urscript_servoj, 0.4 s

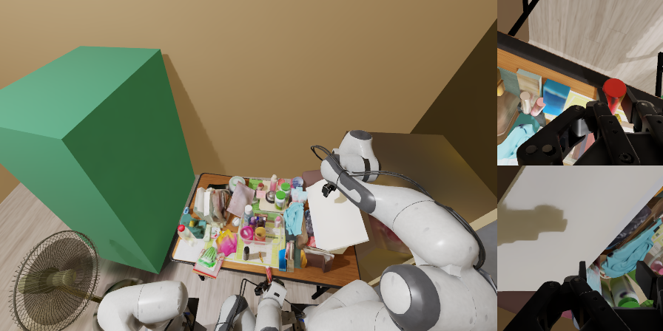R joints 35 -19 -38 -129 -13 113 -38, 467 -361 322, 0 0 -100, -65 76 0, 54. L joints 11 -68 -122 -147 -66 164 -75, 165 -112 20, 67 -9 -74, -18 94 -28, 22. Camera -102 -3 1123, 66 2 -75, 5 -100 2
servoj([0.6081, -0.3383, -0.6679, -2.2430, -0.2348, 1.9783, -0.6573]) # right
rq_move(97) # right
servoj([0.1920, -1.1911, -2.1288, -2.5641, -1.1573, 2.8649, -1.3016]) # left
rq_move(190) # left

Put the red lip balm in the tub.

rq_move(98) # right
servoj([0.2351, -0.9827, -1.8810, -2.6267, -1.1494, 2.8210, -1.0012]) # left
rq_move(253) # left
